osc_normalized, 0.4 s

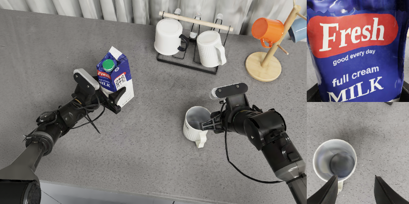R 374 -125 166, 50 19 -84, 35 -94 0, 44. L 468 190 135, 78 -58 -21, -59 -80 1, 67. Camera 12 40 866, 49 3 -87, 9 -100 2

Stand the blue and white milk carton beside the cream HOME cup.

[0.000, 0.000, 0.000, 0.000, 0.000, 0.000, 0.10, -0.304, -0.555, -0.006, 0.023, 0.005, 0.084, -0.23]
